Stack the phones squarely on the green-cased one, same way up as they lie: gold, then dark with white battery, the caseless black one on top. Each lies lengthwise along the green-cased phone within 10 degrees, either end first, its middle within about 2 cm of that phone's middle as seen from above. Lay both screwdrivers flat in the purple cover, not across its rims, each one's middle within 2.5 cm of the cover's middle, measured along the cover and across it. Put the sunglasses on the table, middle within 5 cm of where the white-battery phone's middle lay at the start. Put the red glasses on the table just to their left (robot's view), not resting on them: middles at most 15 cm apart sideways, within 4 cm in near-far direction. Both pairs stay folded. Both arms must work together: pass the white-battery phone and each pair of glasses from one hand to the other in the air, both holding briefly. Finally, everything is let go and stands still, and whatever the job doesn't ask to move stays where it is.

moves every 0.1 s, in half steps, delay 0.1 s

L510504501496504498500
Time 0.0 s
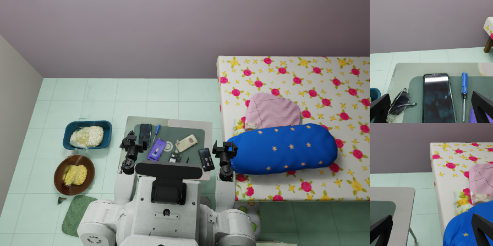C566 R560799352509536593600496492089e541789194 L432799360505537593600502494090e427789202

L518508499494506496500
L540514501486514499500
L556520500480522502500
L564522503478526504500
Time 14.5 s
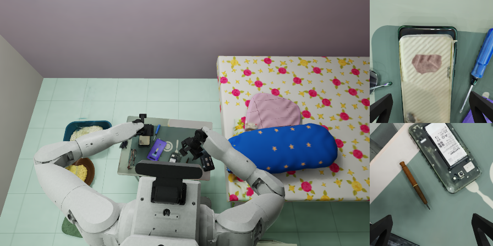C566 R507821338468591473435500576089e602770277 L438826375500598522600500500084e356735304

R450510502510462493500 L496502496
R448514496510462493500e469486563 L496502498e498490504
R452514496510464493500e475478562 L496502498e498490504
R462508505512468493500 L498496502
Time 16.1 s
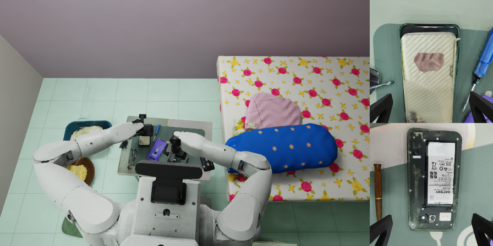C566 R488829335493597477404500529089e588763301 L437827375500598521600500500084e356734304

hold
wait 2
R500506502
R502512504500502500500
R502514506
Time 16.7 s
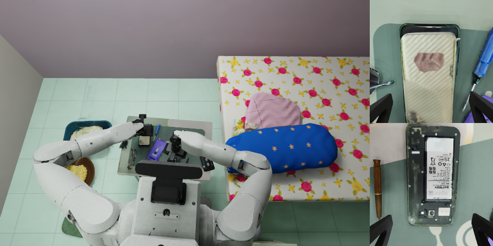C566 R488829337493597477404500529089e588762302 L437827375500598521600500500084e356734304

R500514504e503490508
R500514500e503488510
R500510502
R500510506
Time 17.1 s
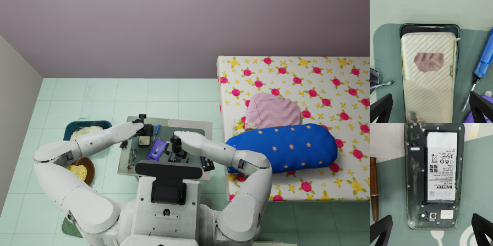C566 R489832337493597477405500530089e589761302 L437827375500598521600500500084e356734304

R500510504
R498512502
R496514500
R496512500
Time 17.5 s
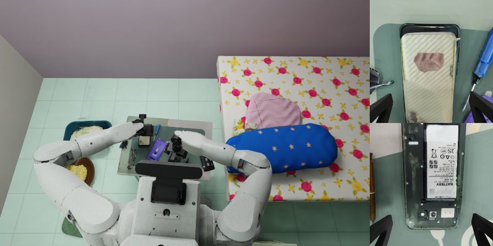C566 R489833338493597478405500530089e588761303 L437827375500598521600500500084e356734304

R496512498e500494506
R498516496e500496506
R500514498
R498512502
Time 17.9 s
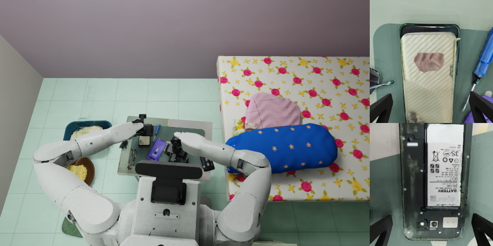C566 R489837337493597477405501530089e588761303 L437827375500598521600500500084e356734304

R496512502
R498512500
R498512498
R496514498
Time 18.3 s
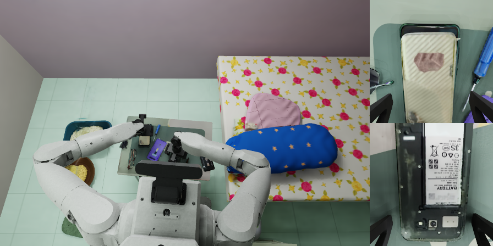C566 R489838338493597477405500530089e587761303 L437827375500598521600500500084e356734304

R500500500
R500500500500500500500
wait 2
R496500500
R494500502502502504500
R496500502502502504460
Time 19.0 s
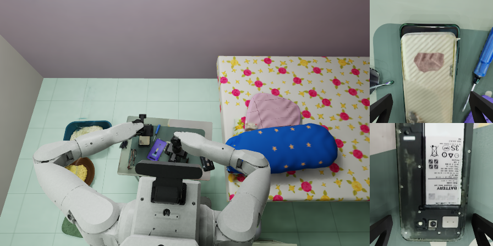C566 R489838338494597477405501530089e587762303 L437827375500598521600500500084e356734304

R496502500500502504460
R496502498500500502460
R498502496500500500460
R498502496500500500460
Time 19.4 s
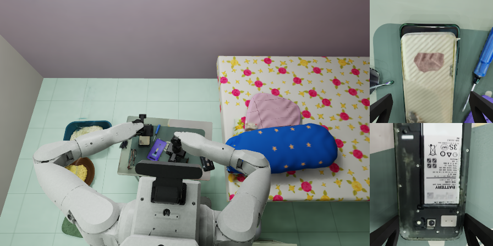C566 R488838339492597478405499530070e587762303 L437827375500598521600500500084e356734304

R498500498500500500460
R498492500
R498484498
R500468500
R502454500
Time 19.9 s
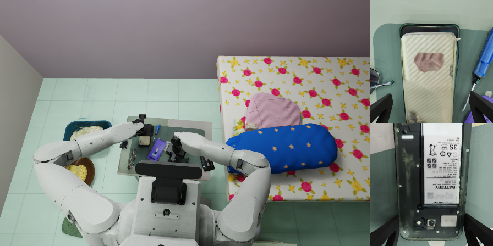C566 R488838338492597478405499531070e587761303 L437827375500598521600500500084e356734304

R504456502
R503464510
R505480508
R504490502
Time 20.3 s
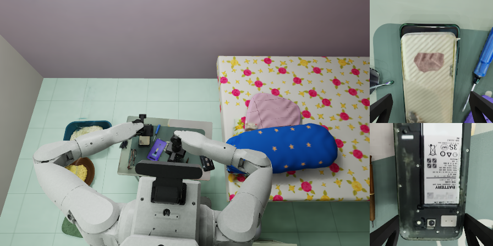C566 R488832338492597478405499531070e589760304 L437827375500598521600500500084e356734304

R504494500
R504494500
R502494502
R500496502
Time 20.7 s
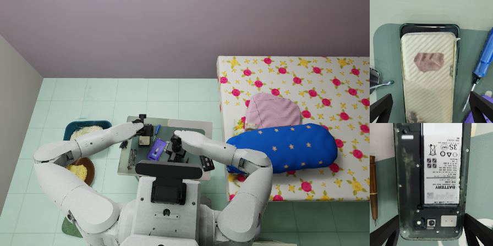C566 R488831338493597477405500530070e589760304 L437827375500598521600500500084e356734304

hold
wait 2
R500498504498502502490 L504496494504504500500
R500496506498504502490 L505494488506508500500
R501496514498510500490 L510488475510518499500
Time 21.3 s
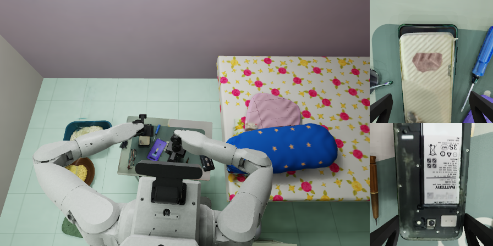C566 R488830338492597477405499531070e589759304 L438826374500597522600500498084e355733304

R501496518498514500490 L509484465514524499500
R500492522496516502490 L513480457516528499500
R502490528494520502490e501490510 L512480453516530499500
R500490530494522502490e501488510 L514480451518530497500
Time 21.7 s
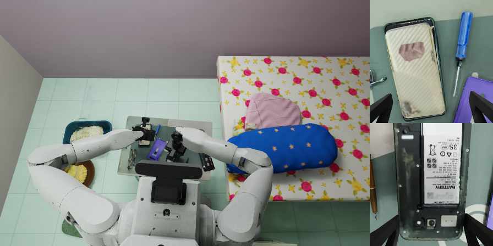C566 R488828341488596475408499540070e589759305 L442822369507594533598500480084e351731300

R501486536496524502490 L514482451516530495500e470498450
R501486536496524502490 L512482451516530495500e470500446
R501488534496522504490 L512486445516532495500
R500490532494522504490 L512488441514530493500
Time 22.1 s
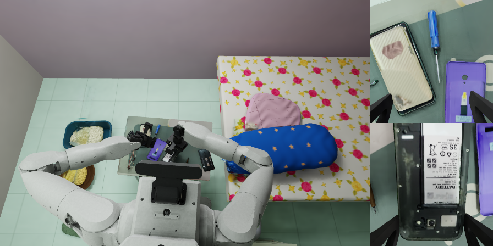C566 R488824348483595474416500554070e589758306 L447817361519588543591501458084e346730292

R500490532494524504490 L512484449513528491500
R500490532496524504490 L513478457515528491505
R498492530496524504490 L513478457515530491505e476490452
R500492528494522504490 L512482453513530489500e478492450
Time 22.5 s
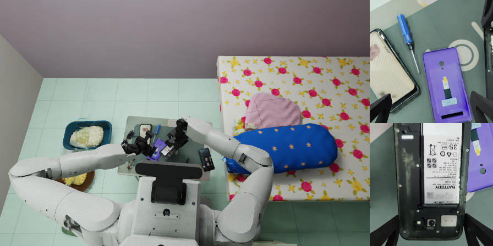C566 R488821355476594475427499568070e589757306 L451813351535582546579500439088e341726284

R500492528494522504490 L514486445513532487500
R500494524496518504490 L512492445509528489500
R500496520498514504490 L513490463507522491500
R499500510498508502490 L511490485508514493500
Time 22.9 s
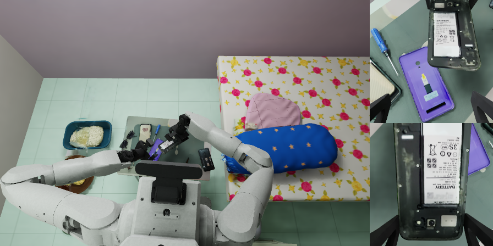C566 R488819361469592476437499577070e589758306 L455811341552574543564500423089e337724277

R498502504 L516494501504506496500
R500502502500504500490 L519500507502504498500
L521500506e508522505
R498502502 L523500508502504500500e510524505
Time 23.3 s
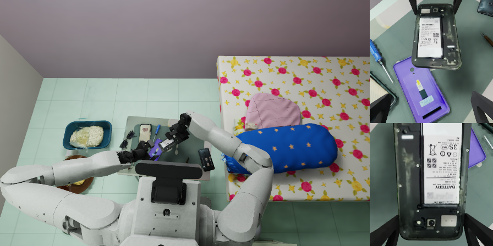C566 R489819362469592476440500580070e589758306 L458809341556571542560500420089e337724277

L516506501
L512514493
L512508501
L515504507
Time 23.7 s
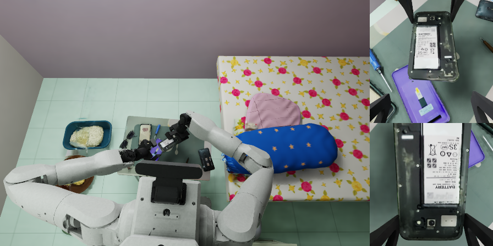C566 R488819362468592476440500580070e589758306 L461809342557571542558501419089e339727278

L511502507
L505500508
L500502504
L500502504
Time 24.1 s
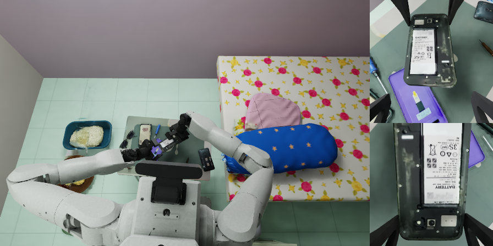C566 R488819362468592477440500580070e589758306 L463809342557571541558501419089e340729279

hold
hold
hold
hold
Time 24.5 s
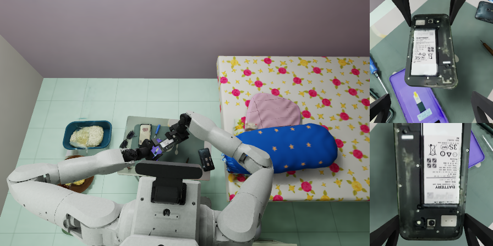C566 R488819362468592477440499580070e589758306 L463810343557571542558501419089e340729280

hold
L504502504
L509506507
L521512514
L527514518
L525510512
L521508508
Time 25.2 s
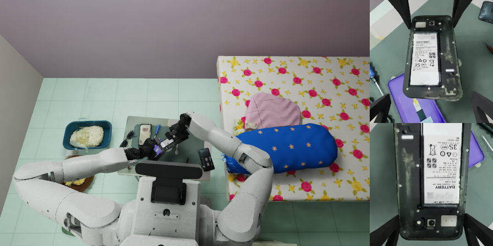C566 R488819362468592477440499580070e589758306 L466812346557571542559501419089e343733282

L517508511
L513508513
L515506509
L513504507
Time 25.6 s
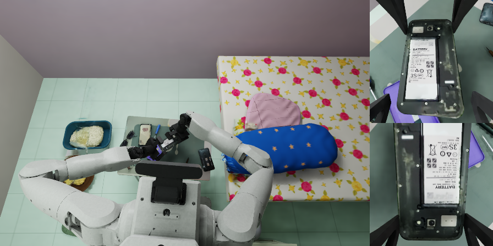C566 R488819362468592477440499580070e589758306 L469814347557571542558501419089e345735285

L511506509
L511506509
L511502507
L508502505
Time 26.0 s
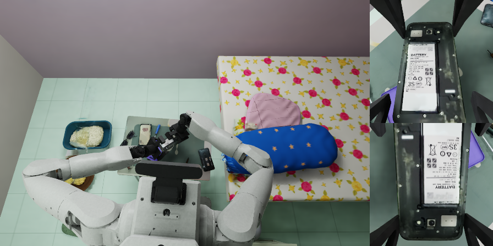C566 R488819362468592477440499580070e589758306 L471815349557571542558501419089e347737286

L502500504500498500460
L500500504500498500460
L500500500500500500460
L502498500500500498460
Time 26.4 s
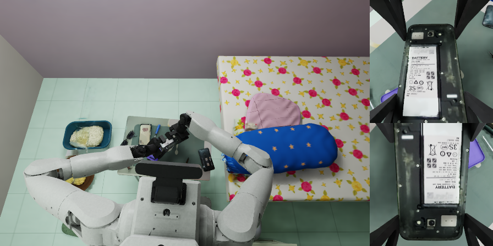C566 R488819362468592476440500580070e589758306 L472815349556571542559501419071e347738287

L502498500500500498460
L500500500500500500460
hold
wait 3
R500498500500502500521
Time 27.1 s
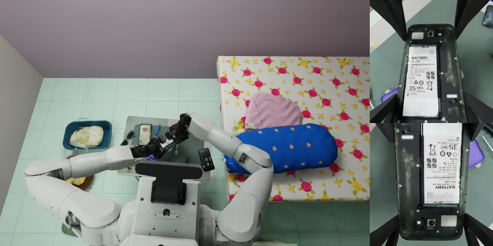C566 R488819362468592476440500580070e589758306 L472815349556571542559501419071e347738287

R500498500500502500521
R502500502500502500519
R504502498
R512504503 L496496494
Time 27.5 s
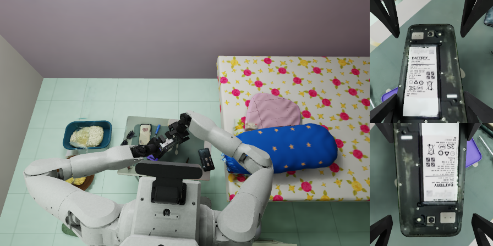C566 R488818363467592477441499580089e589758306 L471816350556571542559501420071e347738287

R519506511 L489496489
R542506523498502500500 L475496484500498498490
R563504533498504500500 L458498481500494500490
R582498524498514502500 L451504492500486500490
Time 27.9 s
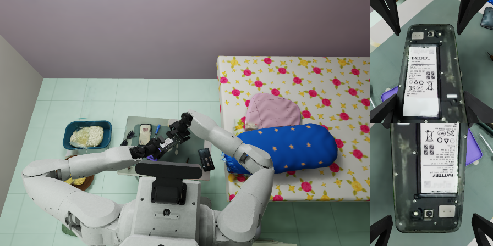C566 R491819364466591476440498580089e590757305 L470814348557570543560500420071e346737285

R587492505496520504500 L456508503502480498490
R574492496496520502500 L468508506502482498490
R567494483494520502500 L471508510502480498490
R563488479496522506500 L471508516502476498490
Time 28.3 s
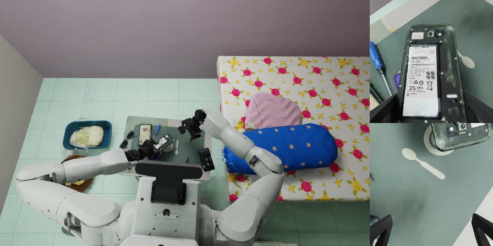C566 R507816368461590480451499587089e601755299 L462816348552570550569500428071e343734281

R568488473497522508500 L471508518504474498490
R583488480496526506500 L471512516504476498490
R583486480494526504500 L469514516502476498490
R579488478494524504500e553490432 L469512516502476498490
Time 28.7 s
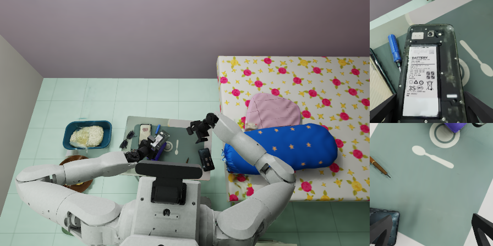C566 R518812363452586484466498594089e612753288 L457817352543567560581500441071e343736279

R574488476496524506496e551490430 L471510518504474498490e503516486
R572490472497524508500 L471510518504474500490e505520486
R572492470496524506500 L477514510502476498490
R578492474496524504500 L478518506500478498490
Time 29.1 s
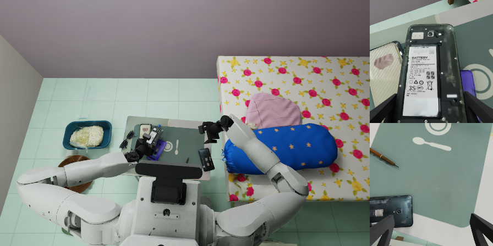C566 R532808361445583492483498598085e622750276 L449819357531565569591501458071e343738277

R576488476498524506500 L475514514504476498490
R575486478498524506500 L475508520506476498490
R576486476498524506500 L475510520504476500490
R576490472498524506500 L473510518502474500490
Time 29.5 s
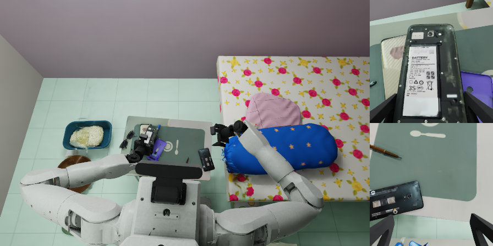C566 R545804358439579501500498600085e631743263 L444822360519564575597501474071e345741276

R576490472498524506500 L477510518504476498490
R576488474498524506500 L481512513504480498490e513526489
R576486474498524506500 L483516509502484500490e513528487
R574486474500524504500 L484522505502484500490
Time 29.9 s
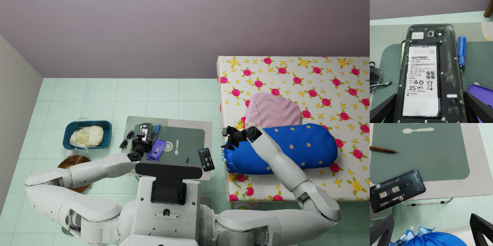C566 R559801354435575513518499598085e638733252 L439823364507561579600500491071e347745276

R576488472500524504495e528436444 L492528497500490500490
R574486474500522506495e526430448 L498522500
R566490475500522506500e523430458 L498516502
R558496474498516502500 L498514502
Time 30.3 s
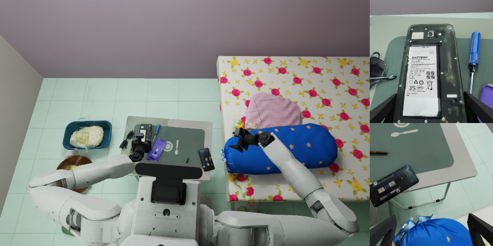C566 R572796352434571526534498594080e643721242 L437828364502562579600500497071e349749275

R545498479498512502500 L502516500e509518489
R519498489500506502500 L504514500e509520487
R510500493 L504516494
L503518490
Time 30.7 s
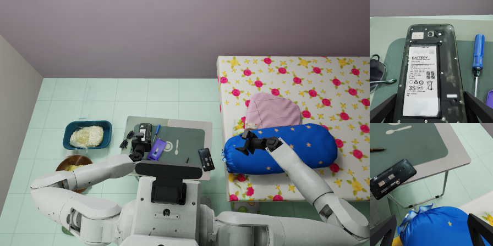C566 R580796349435570530541499591080e646712238 L436830365502561579600500498071e350751274

L502508498
L502502502500500500516
L504500500500500500516
L502500500500500500514e503510490
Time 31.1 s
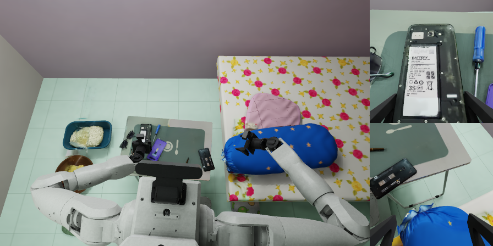C566 R580795349435570530541499591080e646712238 L437831364502561579600500497077e350752273

Le503510488
L501504490
L503508482
L499492486
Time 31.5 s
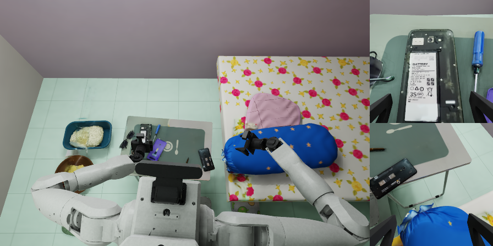C566 R580796348435570530541499591080e646712238 L437831365502561580600500497085e350752272

L497478486
L496466480
L488462479e486490471
L489470487e490496473
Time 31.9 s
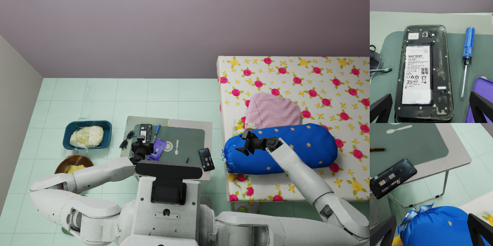C566 R580796348435570530541499591080e646712238 L439827361503561579600499497085e349751271

L491480485
L494488480
L493480488
L492480495
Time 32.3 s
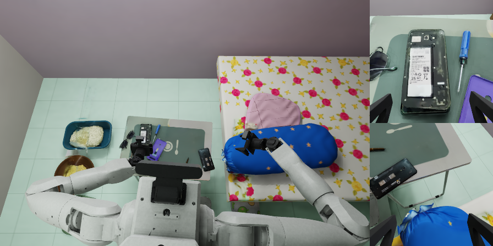C566 R580796348435570530541499591080e646712238 L438822358503561579600499497085e347750267

L492482497e496500480
L492488499e498504480
L493492490
L497494486
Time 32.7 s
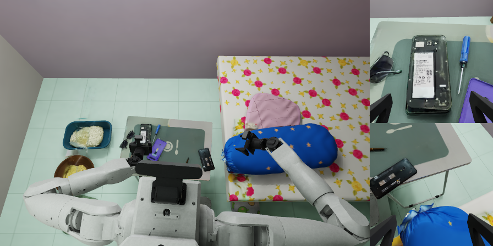C566 R580796348435570530541499591080e646712238 L438819357503560580600499497085e346749265

L496488494
L492490501
L492494503e499504488
L492496503e501504488
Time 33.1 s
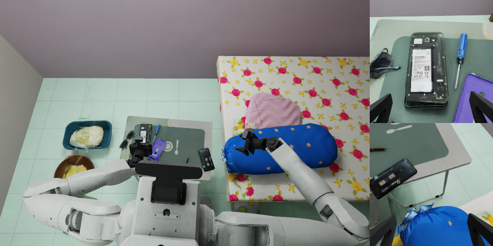C566 R580796348435570530541499591080e646712238 L438818356503561579600499497085e346749265

L494500498
L496500498
L496498502
L498496502
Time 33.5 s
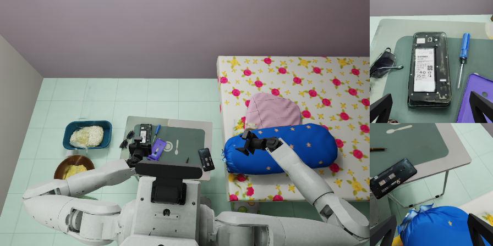C566 R580796348435570530541499591080e646712238 L437818356502561579600500498085e346749263

hold
hold
hold
hold
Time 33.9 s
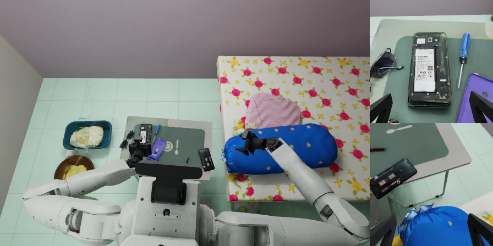C566 R580796348435570530541499591080e646712238 L437818356502561579600500498085e346749263

L506500500500504500500
L514502499498510500500
L528504496494522500500
L538504493492530503500
L540500495492532503500e498498502
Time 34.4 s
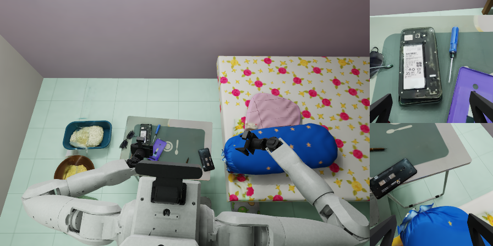C566 R580796348435570530541499591080e646712238 L442820354511564576599500486085e346749264

L542498499492534503500e500500504
L544502495490534503500
L545510485488536505500
L546502495492536505500
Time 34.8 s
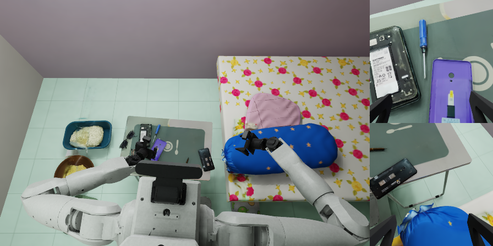C566 R580796348435570530541499591080e646712238 L451820351528570566592500461085e346748265

L544498503494534504500
L546498503494534504500
L550502498492536507500
L550502496492536507500
